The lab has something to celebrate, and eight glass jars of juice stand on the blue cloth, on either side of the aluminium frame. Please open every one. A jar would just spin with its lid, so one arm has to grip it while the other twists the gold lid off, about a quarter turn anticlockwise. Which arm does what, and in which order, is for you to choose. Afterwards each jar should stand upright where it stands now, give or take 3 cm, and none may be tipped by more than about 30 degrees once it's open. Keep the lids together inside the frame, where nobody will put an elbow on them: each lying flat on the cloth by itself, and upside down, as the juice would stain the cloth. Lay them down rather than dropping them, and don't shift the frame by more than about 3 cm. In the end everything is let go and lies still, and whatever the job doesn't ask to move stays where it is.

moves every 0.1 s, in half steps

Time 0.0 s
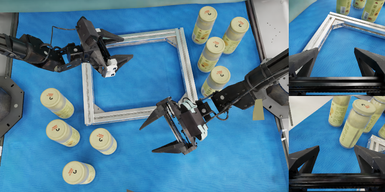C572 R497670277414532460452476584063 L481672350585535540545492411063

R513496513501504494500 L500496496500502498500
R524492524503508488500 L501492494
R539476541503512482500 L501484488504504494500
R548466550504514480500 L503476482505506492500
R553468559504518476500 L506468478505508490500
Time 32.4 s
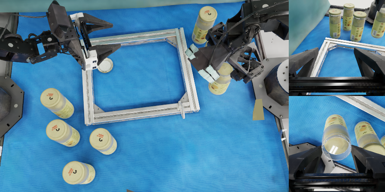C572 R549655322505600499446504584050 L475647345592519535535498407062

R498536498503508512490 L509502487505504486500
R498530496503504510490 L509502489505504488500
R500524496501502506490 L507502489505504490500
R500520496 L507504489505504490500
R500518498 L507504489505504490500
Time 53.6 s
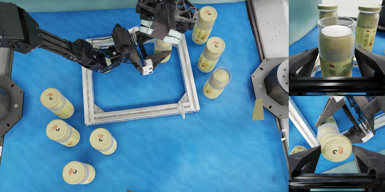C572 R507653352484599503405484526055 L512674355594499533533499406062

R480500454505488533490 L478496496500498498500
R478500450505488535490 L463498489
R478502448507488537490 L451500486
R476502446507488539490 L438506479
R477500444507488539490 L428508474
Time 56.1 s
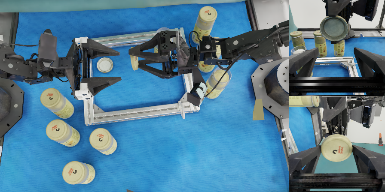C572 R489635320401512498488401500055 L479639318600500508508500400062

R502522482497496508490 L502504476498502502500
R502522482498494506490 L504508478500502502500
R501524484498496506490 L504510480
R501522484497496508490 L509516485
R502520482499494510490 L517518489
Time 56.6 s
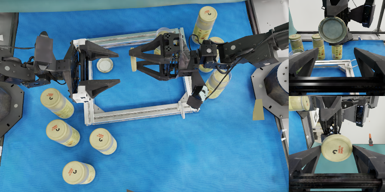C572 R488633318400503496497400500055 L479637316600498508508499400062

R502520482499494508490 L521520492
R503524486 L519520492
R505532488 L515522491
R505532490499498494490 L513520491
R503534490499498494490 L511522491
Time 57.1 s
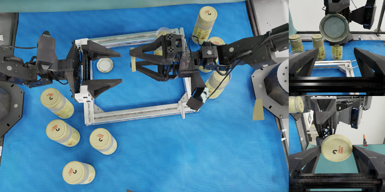C572 R488632317400497495503400500055 L480637316600498509509499400062

R503532490499498494490 L511522491
R503524492 L511520491
R502514496 L509514493
R500508498 L504508494
L502506496
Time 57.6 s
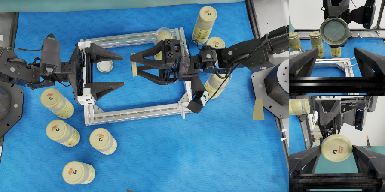C572 R489635316400499494501400500055 L481639315600500508508500400062

hold
hold
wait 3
L514500505498498498500
L527500510
L537494509
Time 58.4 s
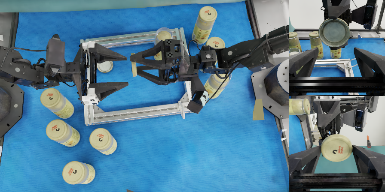C572 R489635316400499494501400500055 L484640315600500508508499400062

L541488509
L532468507
L520454506500498498500
L508462505
L502466504
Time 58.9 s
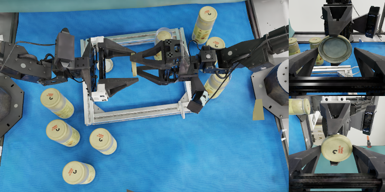C572 R489635316400499494501400500055 L490635316600500509509499400062

L500488504
L500496502500500500500
L500498502500500500478
L500498502500500500478
R502498502500500500514 L500496502498500498485
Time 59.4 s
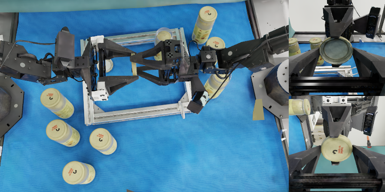C572 R489635316400499494501400500055 L490635316600500509509499400055

R502500502500500500509 L500496502500500498486
R504498504500500500507 L488496499500500498486
R508498503 L476496500
R526498504 L456508498498498506490
R546496506 L442524499499498514490
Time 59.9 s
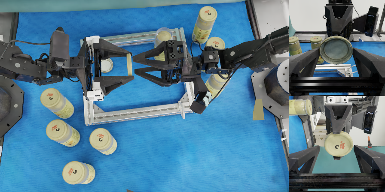C572 R491636316400500493500400501062 L486635316600502509509499400055

R560492507 L446538501498498524490
R566494508 L452550500497500532490
R557498513499502494500 L462558501497500538490
R547504518495506488500 L470560503496498542490
R532510527494508477500 L475564508494496546490
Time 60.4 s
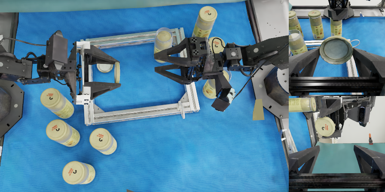C572 R503636317400504494496400503062 L478646315596528508509499400055

R523518532492510471500 L479560510494496546490
R515522537491514465500 L485554511496498544490
R509520539491514463500 L487550511496498544490
R500510542489516463500 L485556515496496546490
R498508546489516461500 L485558513496496548490
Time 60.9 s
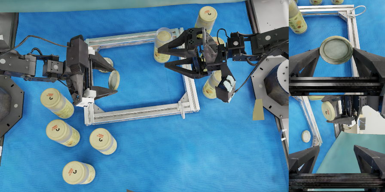C572 R507642324405532502468406512062 L475658316580559508510500400055

R496508548489518461500 L485556511496498546490
R494508548491518461500 L483554509492496546490
R494508550491518461500 L481552510492494546490
R492514549491518461500 L479552512494496546490
R492512549489518463500 L479550512494496546490
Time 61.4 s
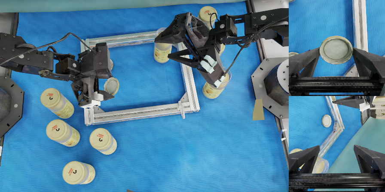C572 R508646333420560509443421524062 L471671316554584505510500401055

R494512550489518463500 L477550512494496546490
R494512548489518463500 L479544510494496544490
R496512548491518463500 L477542512494496542490
R496512546491518465500 L477542512496496542490
R496510544491518465500 L477538510497496540490
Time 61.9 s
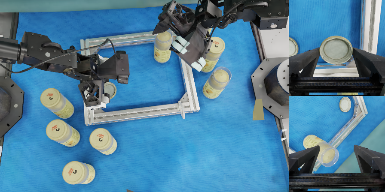C572 R508651342443581512428443539062 L466681316524597502510500401055

R496508544489518465500 L479534510495496536490
R499506540487518465500 L481532510495496534490
R501504536487518465500 L487528511498496526490
R501502534485518465500 L487528509498496522490
R501500530485518465500 L493524507499496512490
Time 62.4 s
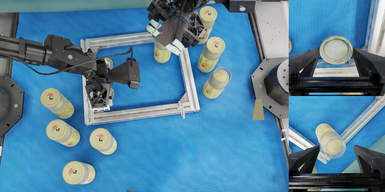C572 R509654349470595509421470554062 L463689317502600500511499401055

R502500526487518467500 L497522508499496506490
R498494520492512477500 L499512510
R500492518494510481500 L501510510
R500492518494510481500 L501510510
R502492520494510481500 L501510508
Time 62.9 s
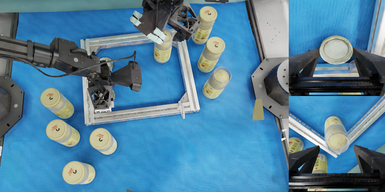C572 R510655351488599504423488563062 L464692317500600499511499401055

R502492520494510481500 L501512510
R502492520494512481500 L499512508
R501488514495508490500 L497508510
R499488510 L495504508
R497488510 L495500510
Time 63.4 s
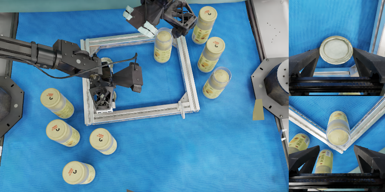C572 R511655353500600500427500568062 L464695317501600500511499401055

R495488508 L495498508
R495490508 L495498510
R495486508 L495498508
R498490506 L498498504
R500496502
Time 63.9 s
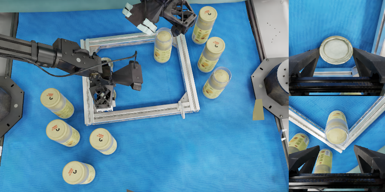C572 R510654354499600500427500568062 L464695318501600500512500401055

R498496502
hold
hold
hold
hold
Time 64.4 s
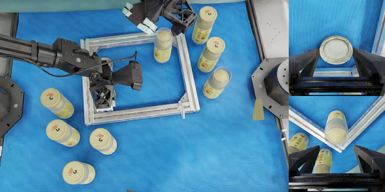C572 R510654354499600500427499568062 L464695318500600500512500401055

R502518500 L498498500500500500514
R504534500 L498498498500500500508
R508550501 L498496498500500500506
R510556497
R510550499 L504474500
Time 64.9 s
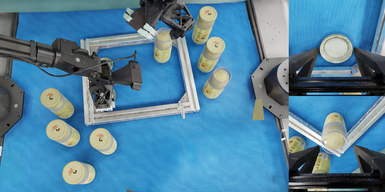C572 R510660355497600500427498568062 L464694318500600500513500401062

R510546497 L506452501500500498500
R512532497 L506442497
R510520497 L507440491498502496500
R510514497 L500448482
R510512497 L496454474496506500500
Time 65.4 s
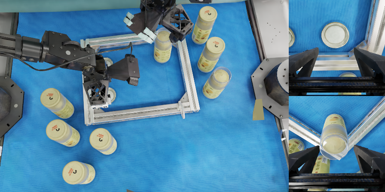C572 R510663355497600500427498568062 L462684317500600499513499401062

R510512497501498494471 L493458467496508500500
R508508497501498494471 L491460461496510502500
R504506496500498496483 L489460459496512502500
R504504498500500498486 L490462457496512504500
R504486498500500498486 L490460457496514504500
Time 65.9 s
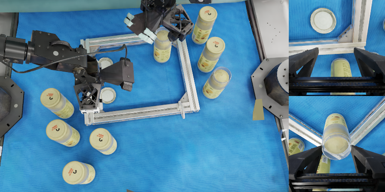C572 R510664355498600501427498568049 L458676310496600496508496400062

R504468496500500498486 L490460453496514504500
R504438494498502502490 L494462455498516502500
R499412494497504510490 L498466458498514500500
R497396492497506514490 L499468462498514500500
R506388497499508514490 L499470464496514500500
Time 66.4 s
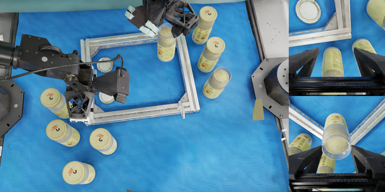C572 R512656353501600497427503568049 L454669303493600495501495400062

R516388501501512512490 L499474462496514500500
R522388504503512510490 L499474462498514498500
R514412503503508508490 L501482470498510498500
R522418504505510506490 L503482468498510498500
R530412506508512505490 L503480464498512498500
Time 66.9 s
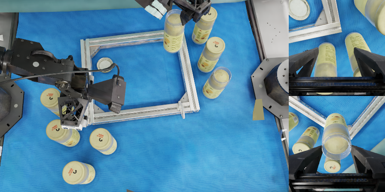C572 R516641353500600497432502573049 L452665297492600494494493400062

R539402509508514505490 L504476458498514498500
R529420508506512504490 L505482464498510498500
R537424509506514502490 L505482464498510498500
R547426510506518501490 L503482462498510498500
R557416511508520499490 L504478456498514496500
